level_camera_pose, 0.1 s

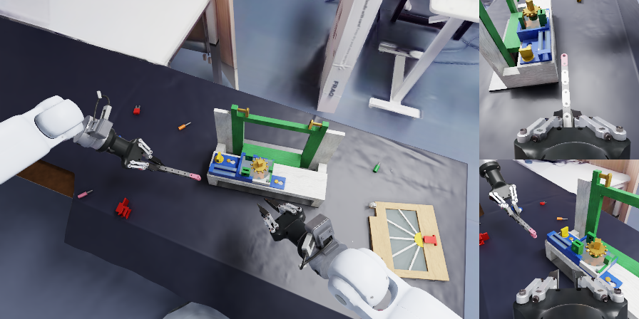R 59 722 232, -49 58 66, 80 -1 60, 22. L -225 800 363, 66 74 -11, -27 9 -96, 12. Camera 898, 0 90 44, 100 0 0
R515681308451558566580499560022 L444700341566574489473509404012

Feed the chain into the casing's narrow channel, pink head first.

R515681308451558566580499560023 L443701349562577487478500402000
